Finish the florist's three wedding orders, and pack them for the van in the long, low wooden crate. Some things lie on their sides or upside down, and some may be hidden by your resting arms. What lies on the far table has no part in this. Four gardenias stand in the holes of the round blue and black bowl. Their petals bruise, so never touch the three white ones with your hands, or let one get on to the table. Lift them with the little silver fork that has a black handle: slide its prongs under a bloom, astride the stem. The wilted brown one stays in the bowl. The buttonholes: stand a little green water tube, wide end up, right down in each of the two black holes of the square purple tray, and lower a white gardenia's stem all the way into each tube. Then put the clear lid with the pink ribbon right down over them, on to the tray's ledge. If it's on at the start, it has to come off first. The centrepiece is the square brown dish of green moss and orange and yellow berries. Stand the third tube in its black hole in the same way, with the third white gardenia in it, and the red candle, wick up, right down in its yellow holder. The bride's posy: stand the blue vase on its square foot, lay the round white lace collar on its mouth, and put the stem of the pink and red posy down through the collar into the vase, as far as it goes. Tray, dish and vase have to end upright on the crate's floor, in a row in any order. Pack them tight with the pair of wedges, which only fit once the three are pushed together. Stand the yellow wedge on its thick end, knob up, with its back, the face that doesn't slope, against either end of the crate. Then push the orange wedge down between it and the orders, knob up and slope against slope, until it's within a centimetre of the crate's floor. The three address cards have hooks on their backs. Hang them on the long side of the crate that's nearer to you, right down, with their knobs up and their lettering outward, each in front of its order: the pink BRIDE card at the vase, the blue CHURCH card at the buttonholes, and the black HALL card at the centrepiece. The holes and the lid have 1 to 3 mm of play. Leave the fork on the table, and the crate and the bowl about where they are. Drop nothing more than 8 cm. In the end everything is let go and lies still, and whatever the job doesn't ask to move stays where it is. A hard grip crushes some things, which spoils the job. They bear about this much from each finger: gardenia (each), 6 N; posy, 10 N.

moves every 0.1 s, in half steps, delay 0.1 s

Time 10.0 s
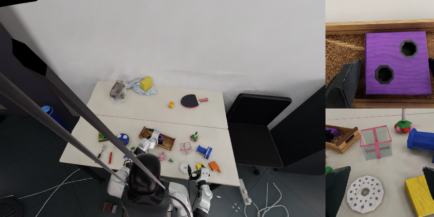C551 R559729326486531594598517509083e542710243 L500748378524578558592501461079e464715320

L489458491502496500500
L485444489
L454444507510482499500
L423450528518468501500
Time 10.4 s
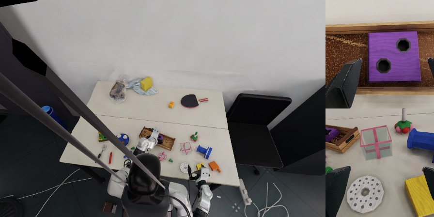C551 R559729326486531594598517509083e542710243 L498742376523577559593501463079e465715319

L394452540524454503460
L374454543524448505460
L362458538522442505473
L355462530520440505492
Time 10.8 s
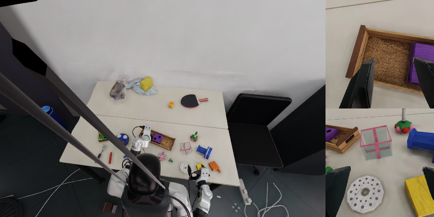C551 R559729326486531594598517509083e542710243 L481734382506570572599505487043e462717318

L355468522518440505500e460506500
L349472516516440505500e456504500
L358478510516444501500
L362484504514444499500
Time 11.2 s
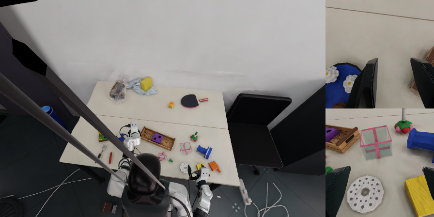C551 R559729326486531594598517509083e542710243 L455729386477562575597509523039e456718318

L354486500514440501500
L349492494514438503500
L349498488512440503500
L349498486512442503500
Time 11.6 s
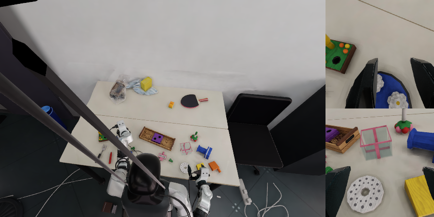C551 R559729326486531594598517509083e542710243 L431728386453556568584506554039e450717318

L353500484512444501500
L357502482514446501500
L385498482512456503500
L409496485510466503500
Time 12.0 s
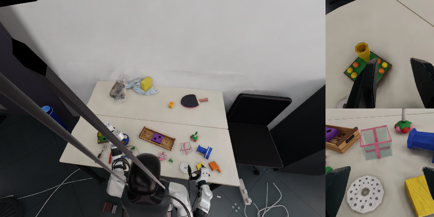C551 R559729326486531594598517509083e542710243 L407729383433553552562501578039e444716318

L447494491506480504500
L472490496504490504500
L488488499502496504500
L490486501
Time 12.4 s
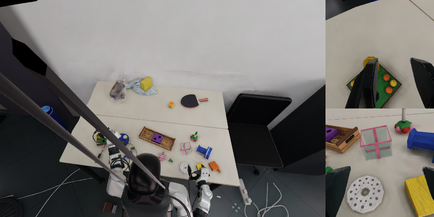C551 R559729326486531594598517509083e542710243 L399730382428552546554499584039e442714319

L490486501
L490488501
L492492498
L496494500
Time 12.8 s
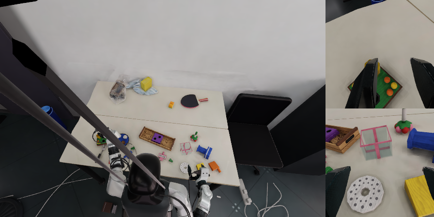C551 R559729326486531594598517509083e542710243 L398729382427551546553500585039e442714319

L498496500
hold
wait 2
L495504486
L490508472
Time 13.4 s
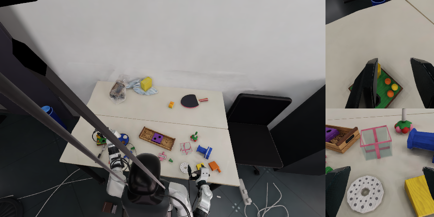C551 R559729326486531594598517509083e542710243 L398729382427550546553500585039e442714319

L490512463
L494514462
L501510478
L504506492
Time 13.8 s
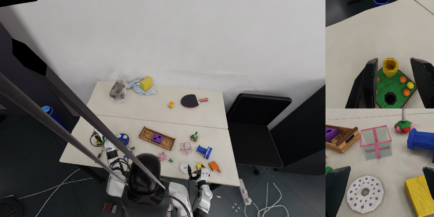C551 R559729326486531594598517509083e542710243 L395730376425549546552500585039e441717315

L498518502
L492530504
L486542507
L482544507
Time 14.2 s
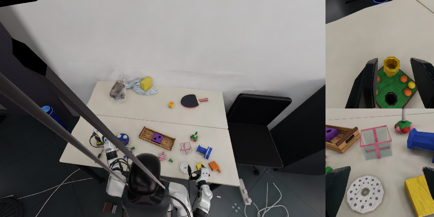C551 R559729326486531594598517509083e542710243 L395732376427549547553498585039e440718314

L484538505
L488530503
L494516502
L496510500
